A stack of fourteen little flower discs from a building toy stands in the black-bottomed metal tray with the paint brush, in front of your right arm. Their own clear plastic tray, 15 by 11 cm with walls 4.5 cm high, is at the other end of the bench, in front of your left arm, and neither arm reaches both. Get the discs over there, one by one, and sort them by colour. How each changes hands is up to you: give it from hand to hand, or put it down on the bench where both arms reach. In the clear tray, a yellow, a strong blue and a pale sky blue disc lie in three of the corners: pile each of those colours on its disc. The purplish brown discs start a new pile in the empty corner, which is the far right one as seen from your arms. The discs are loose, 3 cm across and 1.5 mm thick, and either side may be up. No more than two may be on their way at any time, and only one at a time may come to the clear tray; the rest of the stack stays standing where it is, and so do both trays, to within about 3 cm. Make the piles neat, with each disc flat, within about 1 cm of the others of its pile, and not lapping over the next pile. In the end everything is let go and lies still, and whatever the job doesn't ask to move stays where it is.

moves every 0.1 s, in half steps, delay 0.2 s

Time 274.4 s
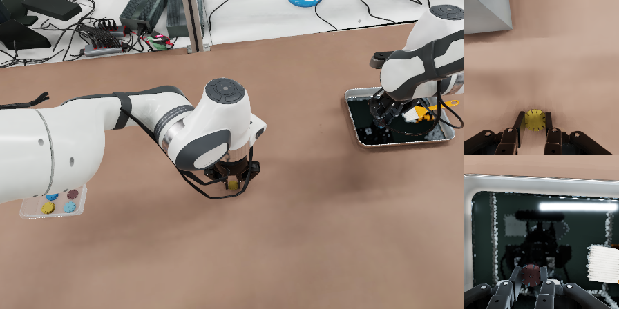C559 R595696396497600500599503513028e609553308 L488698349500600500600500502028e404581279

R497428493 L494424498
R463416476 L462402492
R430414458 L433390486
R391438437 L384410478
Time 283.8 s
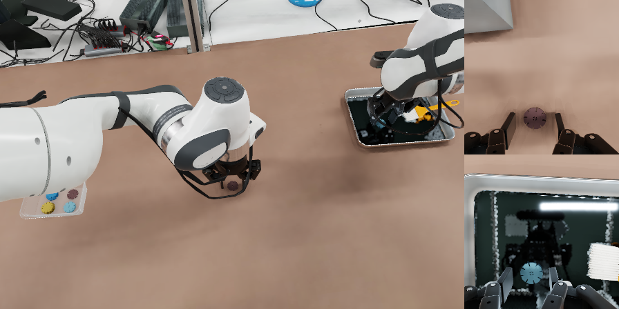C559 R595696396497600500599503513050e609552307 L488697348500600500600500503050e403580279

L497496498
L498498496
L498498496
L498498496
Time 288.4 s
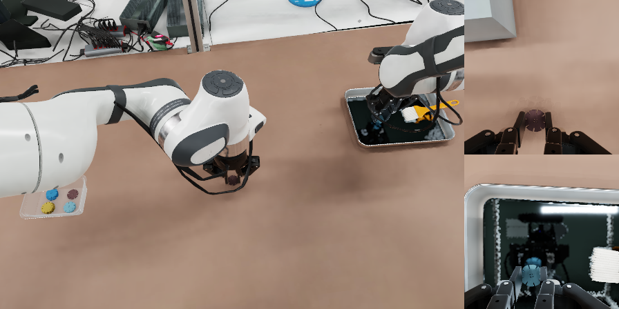C559 R590691397496600502599504512027e607551305 L486689350501600503600499502027e400574278

R355458403 L312444470493500500490
R357468404 L307466467494500498490
R365470411 L308478463
R367470418 L314480460
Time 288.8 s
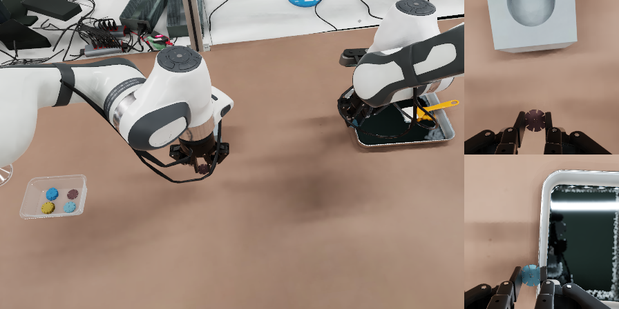C559 R568687387495600501599504513027e602547300 L467680352499600501600501502027e391561275

R369468423 L321478461
R368468425 L324476464
R365468428 L326474467
R362468433 L326474472
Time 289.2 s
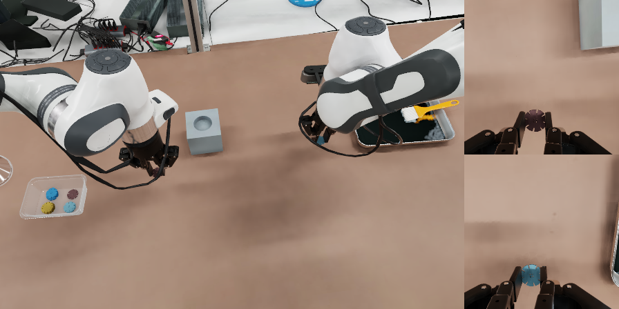C559 R544687374496600499599504513027e594547296 L438681350499600500600501502027e378550271

R361472440 L326476475
R359476443 L329476478
R357484445 L330478480
R356490446497502493490 L332480481
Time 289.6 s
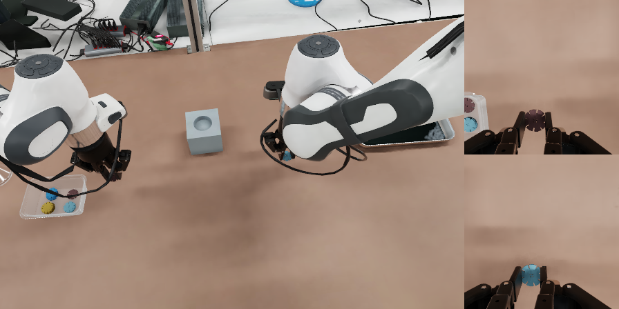C559 R520685362495600500599505513027e586547292 L411680347499600499600501502027e368542265

R372504456497502493490 L366508483
R385516465497502493490 L402534487
R419528482497502493490 L452554490
R445538493499502494490 L486564496
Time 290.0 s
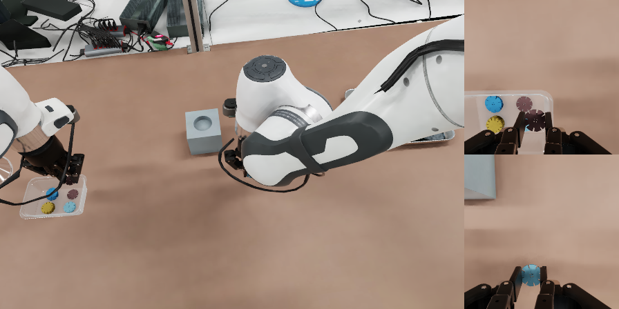C559 R497686351494600500599505513027e577552290 L386681346499600499600501502027e361539261

R472534506499502494490 L503558502
R488524516 L506548509
R496510521 L503532514
R498498522 L502518515
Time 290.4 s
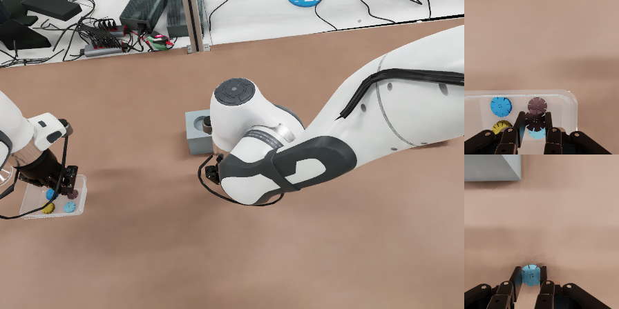C559 R488695346496600499599504513027e570559292 L381691343500600499600500502027e359541264

R499486521 L501506517
R500500500500500500490 L500500500500500500490
L500500500
hold
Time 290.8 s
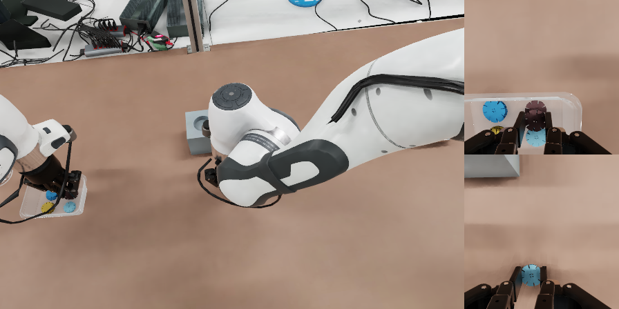C559 R488697346496600499599504513027e569561293 L381694342501600499600499502027e359543267

L500498504
L500496507
L502494508
L502494508
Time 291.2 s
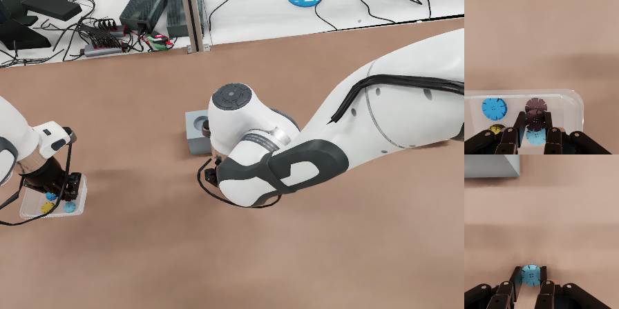C559 R488697346496600499599504513027e569561293 L381695341501600498600499502027e359543267

L500496507
L501496506
L501496506
L502496504
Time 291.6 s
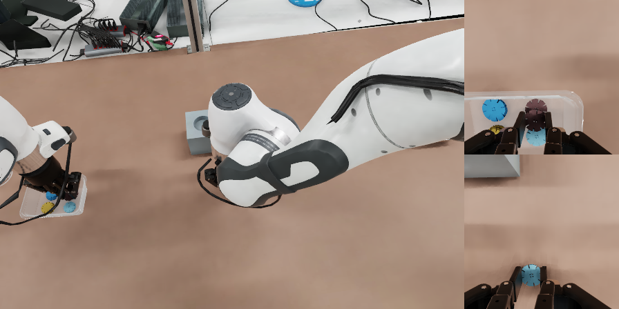C559 R488697346496600499599504513027e569561293 L381695342501600499600499502027e359543267

hold
hold
hold
hold
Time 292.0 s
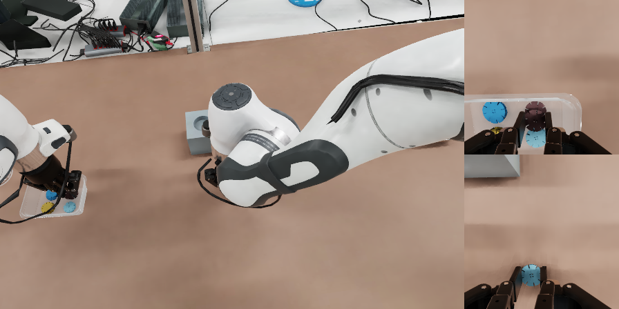C559 R488697346496600499599504513027e569561293 L381694343501600499600499502027e360543267

L500502500
L501502503
L500504507
L502506511
L504508509
L502510508
L502512504
L501510503
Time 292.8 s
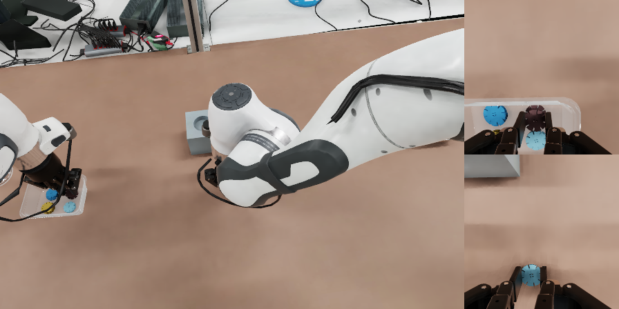C559 R488697346496600499599504513027e569561293 L382694344501600500600499502027e360543267

L502510501
L500508500
L500508500
L500506500
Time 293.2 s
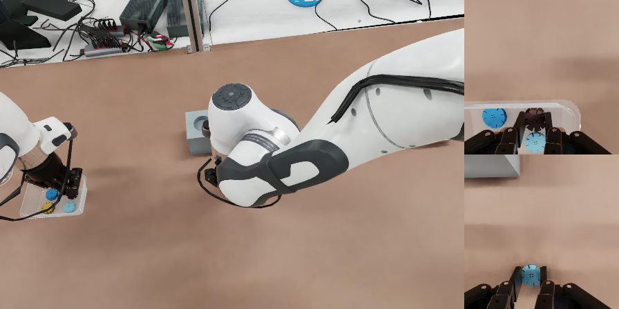C559 R488697346496600499599504513027e569561293 L382694345501600500600499502027e360543268

L500506500
hold
hold
hold
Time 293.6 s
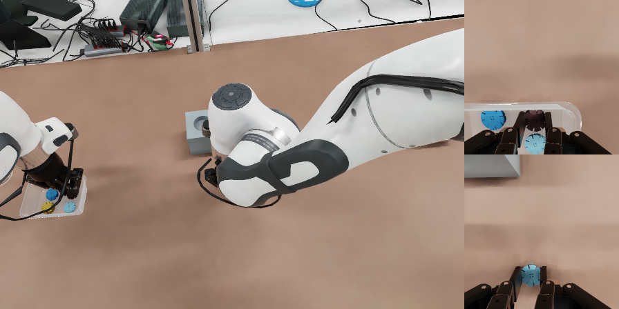C559 R488697346496600499599504513027e569561293 L382695345501600499600499502027e360544268

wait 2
L501502498
L501506498
R500498500 L501506498
L501506498
R500498500500500500523 L500504500502500501514
R500498500500500500523 L500502500502500501507
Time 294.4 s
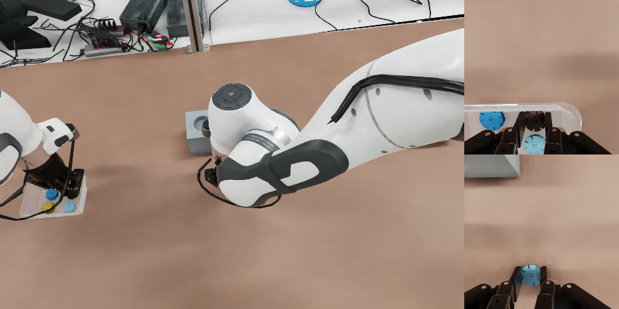C559 R488697346496600499599504513027e569561293 L382696344501600498600499502027e360544269

R500488500500500500523 L499490502502500501507
R504478500498500499514 L499478502
R513450506498502499505 L499446502
R515422510 L498416499
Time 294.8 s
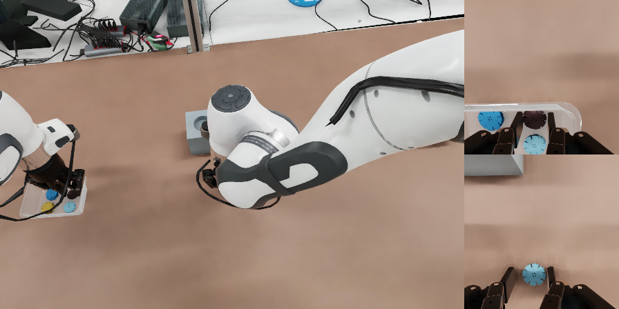C559 R487698345496600499599504514050e569561292 L382696345500600498600500502034e360544268

R542394520 L538398496
R572370529 L578390493
R610374539 L631418489
R640384544 L665450487
